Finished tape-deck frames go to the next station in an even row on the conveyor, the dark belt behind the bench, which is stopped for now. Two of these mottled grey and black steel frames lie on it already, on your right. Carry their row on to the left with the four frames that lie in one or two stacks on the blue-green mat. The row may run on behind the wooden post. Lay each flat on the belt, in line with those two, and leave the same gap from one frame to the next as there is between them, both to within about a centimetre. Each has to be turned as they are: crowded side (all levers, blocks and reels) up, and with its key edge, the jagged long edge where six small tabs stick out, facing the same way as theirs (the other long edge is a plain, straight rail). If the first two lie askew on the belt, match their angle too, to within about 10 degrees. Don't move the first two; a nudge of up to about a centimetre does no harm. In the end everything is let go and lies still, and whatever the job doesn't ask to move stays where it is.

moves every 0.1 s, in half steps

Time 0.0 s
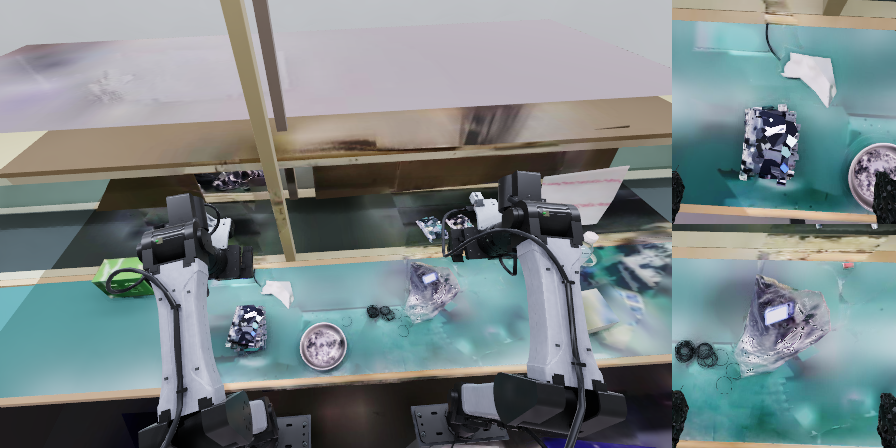C546 R573634357495587549600502506094 L435636347496589546600500509094

L498512496
L496526494498502500500
L493556486496506500500
L487572477498508502500
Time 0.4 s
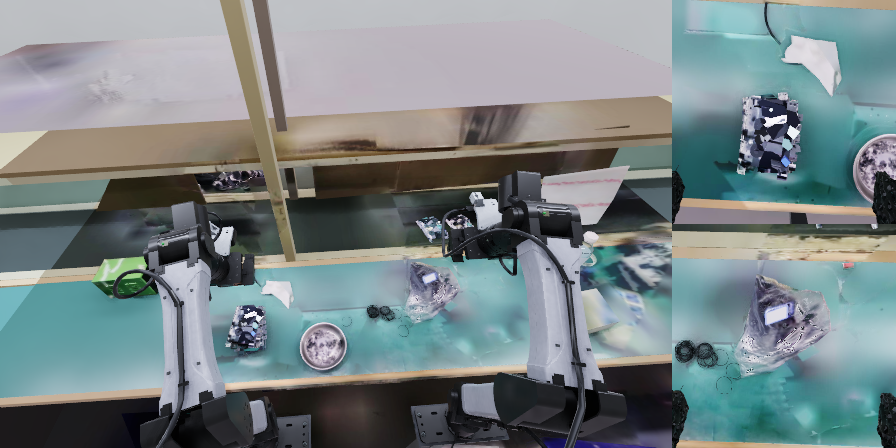C546 R573634357495587549600502506094 L434645345497592540600500509094

L486594471498512502500
L488608473500518502500
L487616479502520500500
L487616485504522500500
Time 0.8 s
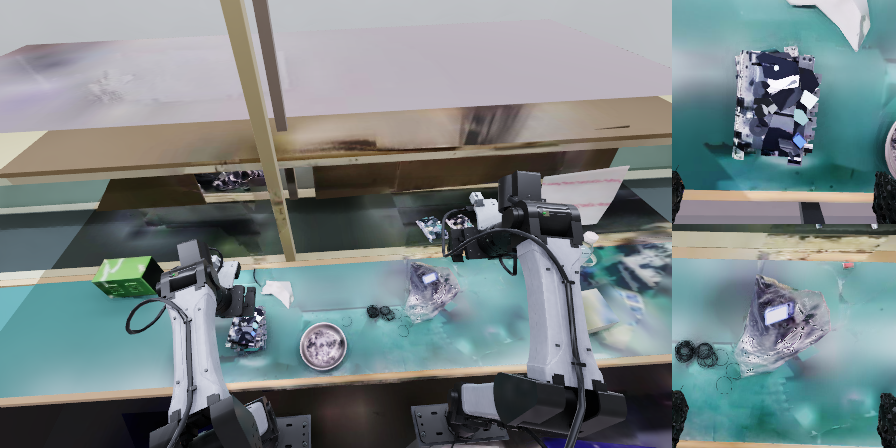C546 R573634357495587549600502506094 L432667336500595530600499505094

L486600495508520503500
L488586501510520503500
L492564507512516503500
L493552512512514503500
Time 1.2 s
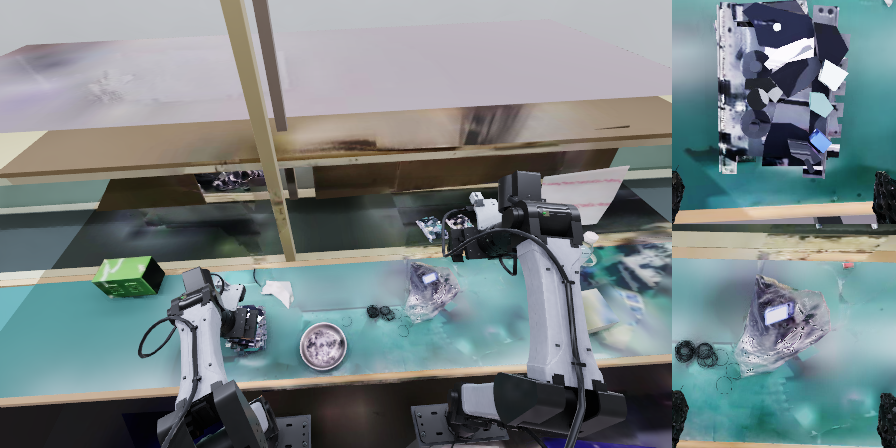C546 R573634357495587549600502506094 L430685333502596527600498498094

L497532514512510503500
L499520514512508501500
L499506514510506499500
L501498512508504499500
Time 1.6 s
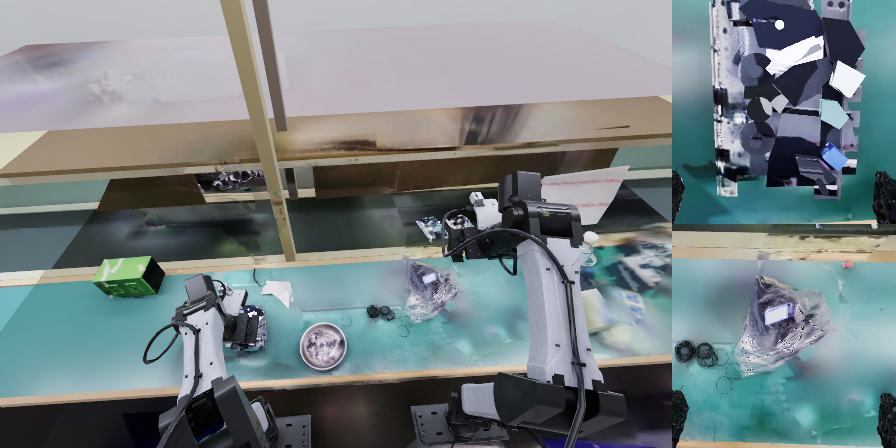C546 R573634357495587549600502506094 L429689334501595530600501496094

L503494508506504496500
L508496504504504496500
L508496503504502496500
L508496503504502496500
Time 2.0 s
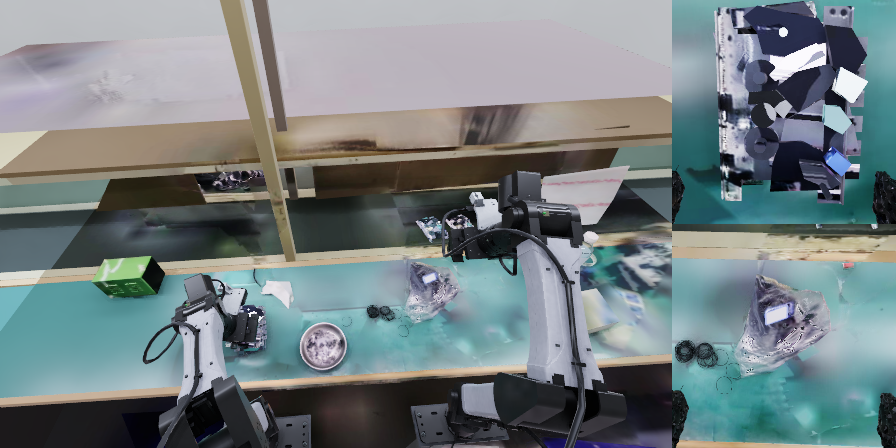C546 R573634357495587549600502506094 L428689334500595531600501496094

L508496503504502496500
L508496503502502496500
L508496501502502496500
L508496501502502496500
L508496501502502494500
L508496501502502494500
L510496501502502496500
L510496501502502496500
L510496501
L508496501
L508498501
L508498501
L508496501
L508496501
L506498500
L506498500
L508496501
L508498501
L508496501
L506506500
L504516498502504496500
L506528498502504496500
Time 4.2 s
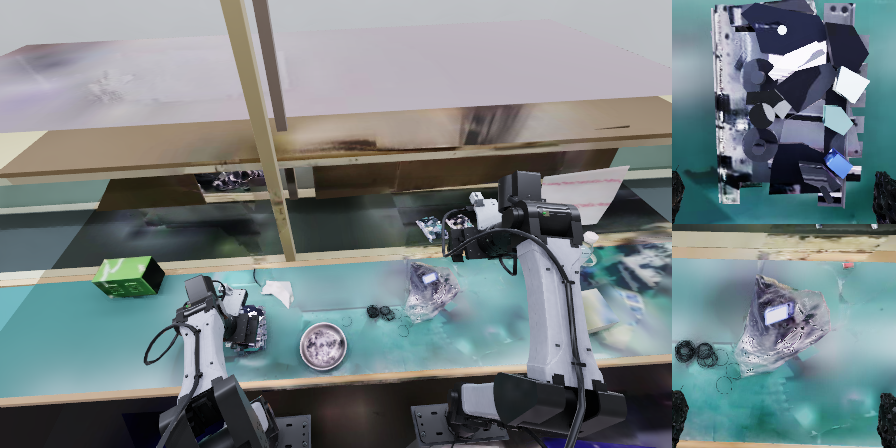C546 R573635357495587549600502506094 L429690334501595531600501495094

L504532500502504496500
L504526504504502496500
L501518508504502496500
L501510508
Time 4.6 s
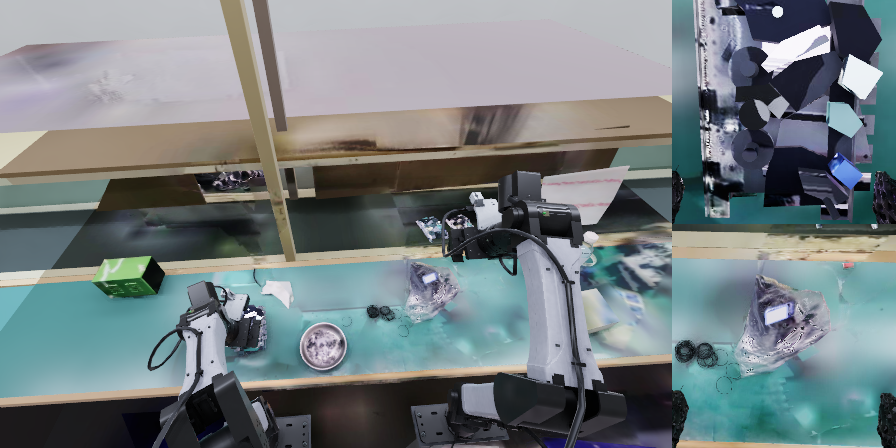C546 R573635357495587549600502506094 L429694334501595531600501495094

L502504506
L504502504
L504504502
L506504502
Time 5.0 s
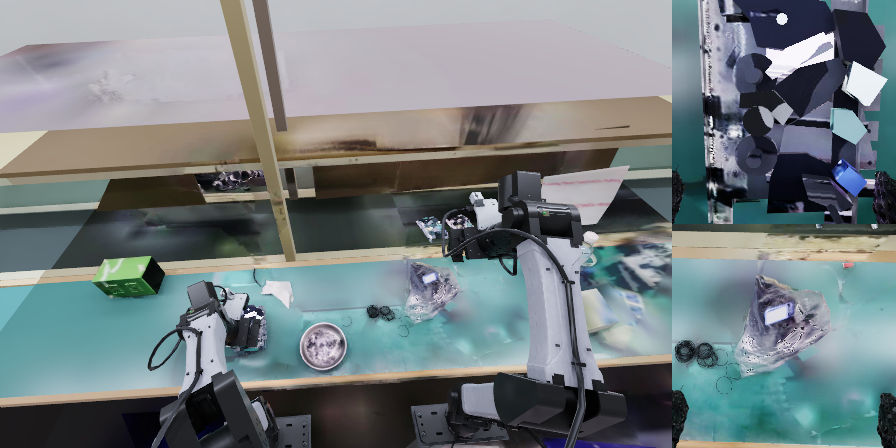C546 R573635357495587549600502506094 L428694334501595532600501495094

L506504500
L506504500
L506504500
L506504500
L506504500
L506504500
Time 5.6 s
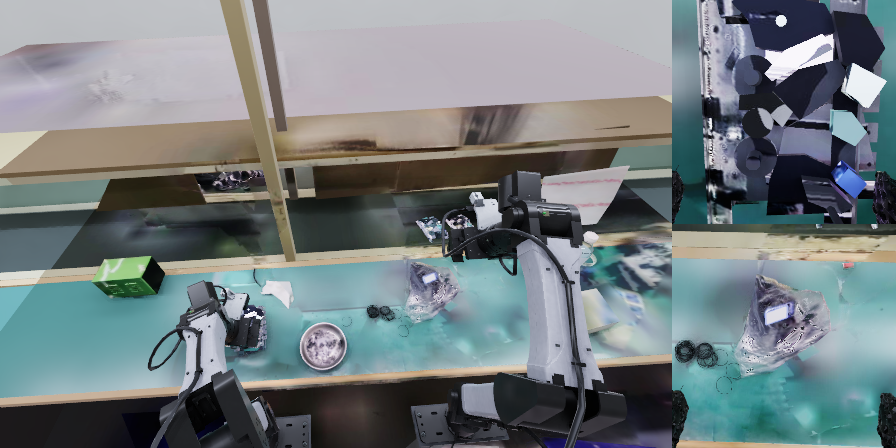C546 R573635357495587549600502506094 L429695334501595532600500495094

L504502498
L504502498
hold
hold
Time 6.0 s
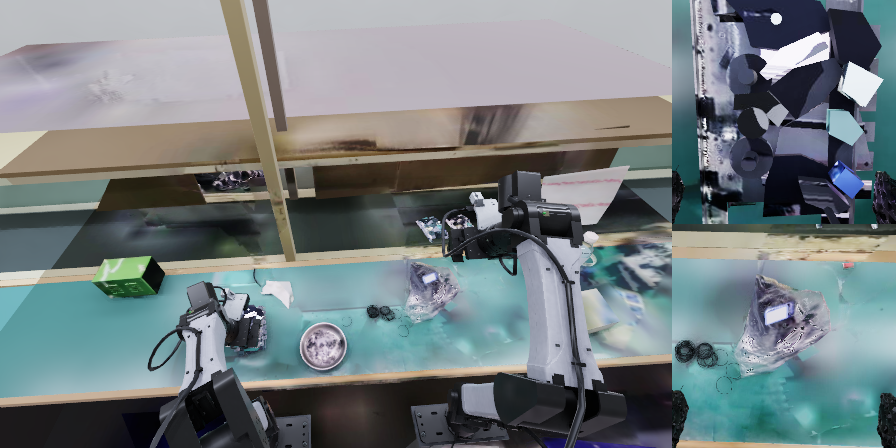C546 R573635357495587549600502506094 L429695334503595532600499494094

hold
hold
L500498500500500500460
L500498500500500500460
L500500500500500500460
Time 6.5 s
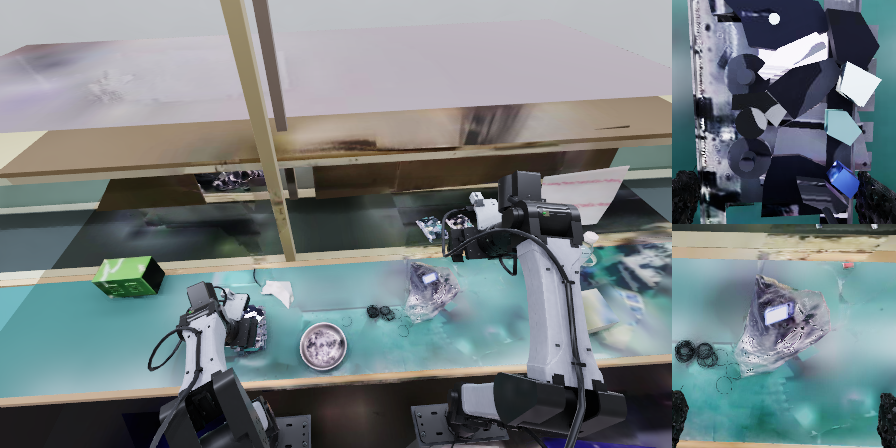C546 R573635357495587549600502506094 L429695334503595532600499494078

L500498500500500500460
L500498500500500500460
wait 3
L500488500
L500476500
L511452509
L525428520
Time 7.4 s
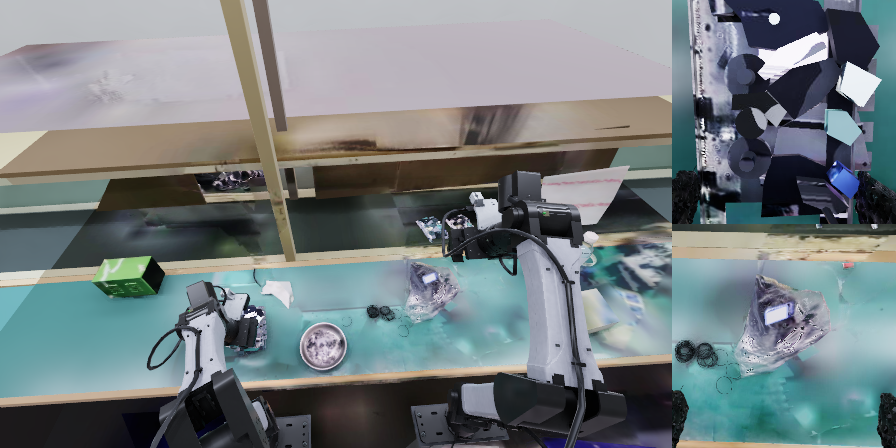C546 R573635357495587549600502506094 L430693334504595531600498494078

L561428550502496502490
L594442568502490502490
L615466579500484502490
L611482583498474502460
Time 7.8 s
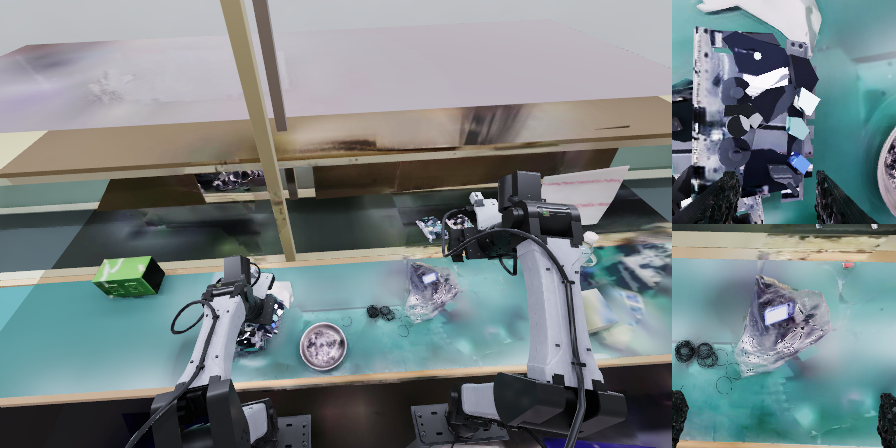C546 R573635357495587549600502506094 L449686345508595531599497486038

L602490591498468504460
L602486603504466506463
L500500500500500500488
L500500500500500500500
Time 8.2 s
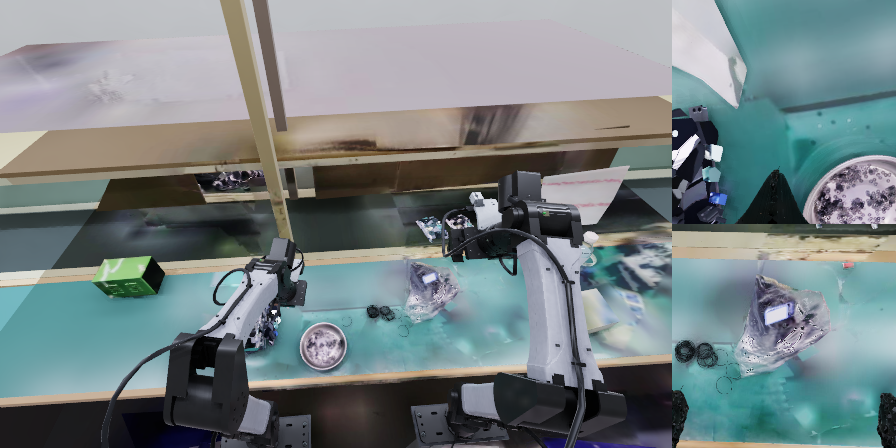C546 R573635357495587549600502506094 L462688354507596527599496489000

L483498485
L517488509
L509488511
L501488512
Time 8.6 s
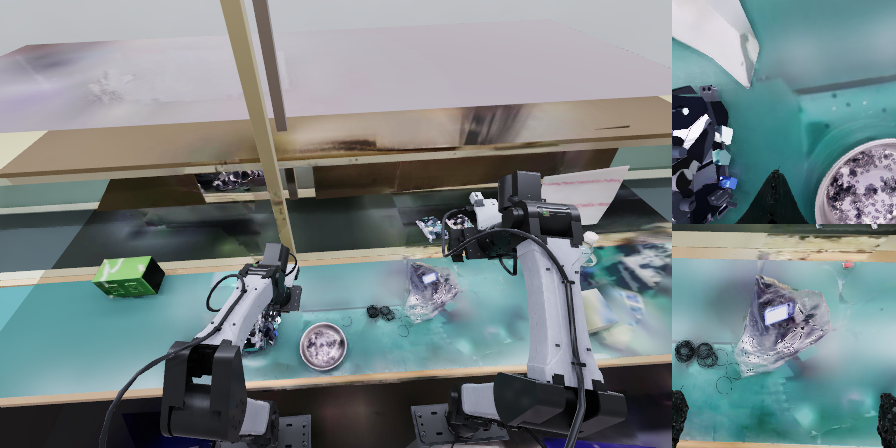C546 R573635357495587549600502506094 L461689351507596526599496488000

L501486512
L491488509498498504540
L484488507492496505540
L464492500477492509540
L446496491465492512540
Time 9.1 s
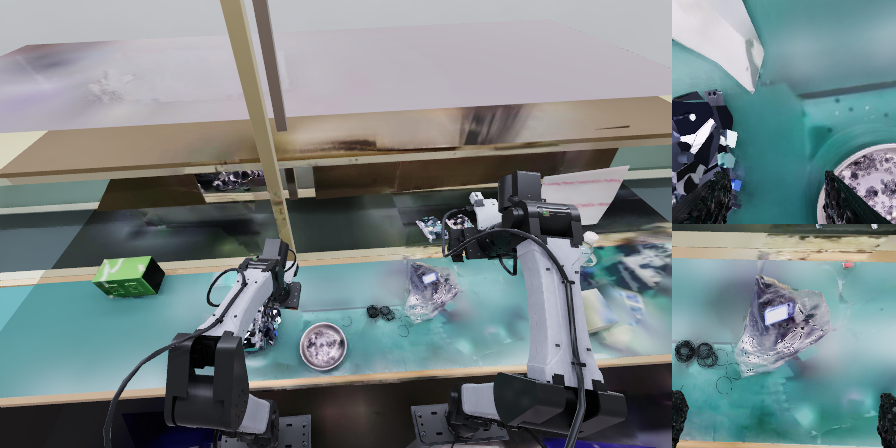C546 R573635357495587549600502506094 L459688354506597522599496490057

L439500482461492514540
L444502472459494513526
L458498469467496512511
L466496472473498512500
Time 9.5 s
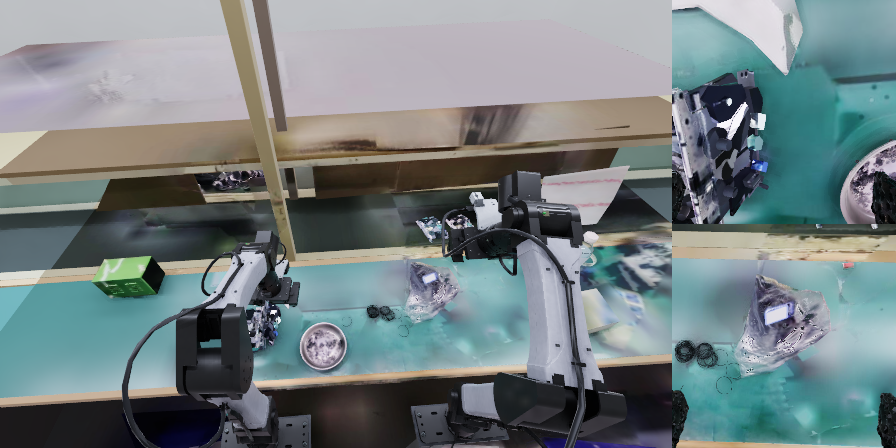C546 R573635357495587549600502506094 L453689353504600507600496494093

L475494476481500511500
L481494481487500511500
L483494485489500509500
L483492487491500509500
